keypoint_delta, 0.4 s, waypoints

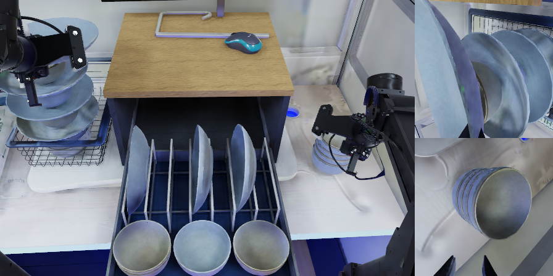R 331 587 588, 4 83 56, 38 -53 75, 22. L -309 382 594, -6 61 79, 15 79 -60, 3. Camera 741, 1 70 71, 100 -1 0

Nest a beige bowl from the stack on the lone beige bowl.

R506494531521507481497514482 L572465464563505487550520483
